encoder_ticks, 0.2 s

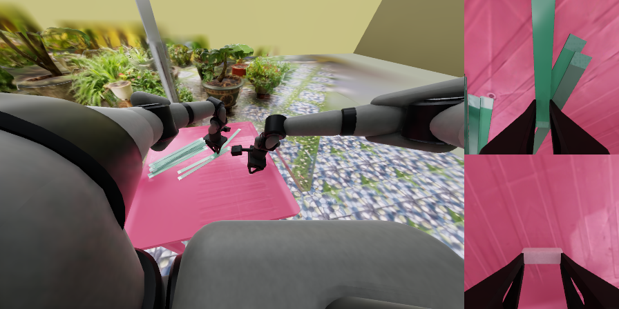R joints -72 33 -84 -104 39 54 -29, 428 -31 32, 1 17 -98, 99 -11 -1, 43. L joints -65 15 -64 -53 63 74 -9, 549 137 16, -1 -1 -100, -52 -86 1, 16. Torso joints 280. Base. Camera 67 62 500, 69 -1 -73, 0 -100 1
1224,2424,1088,864,2497,2659,1713,43,1309,2214,1314,1442,2767,2888,1941,16,280,0,0,2048

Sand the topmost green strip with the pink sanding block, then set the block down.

1232,2420,1086,870,2493,2659,1717,0,1307,2212,1314,1445,2770,2883,1940,0,280,0,0,2048
